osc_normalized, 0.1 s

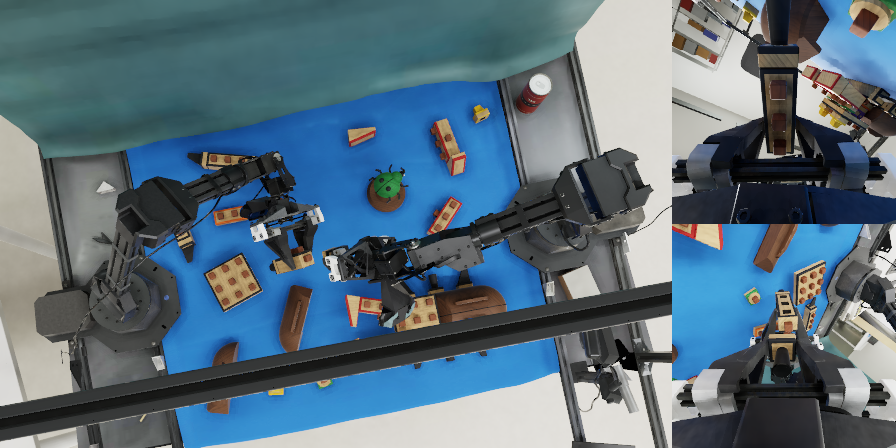R -10 20 207, 23 64 -73, -23 77 60, 30. L 11 92 131, -97 -11 -21, 20 -83 -53, 31. Camera -193 47 1399, 20 -3 -98, -18 -98 0

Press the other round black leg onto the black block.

[0.002, 0.025, -0.042, -0.001, 0.003, 0.002, 1.00, 0.000, 0.000, 0.000, 0.000, 0.000, 0.000, 1.00]
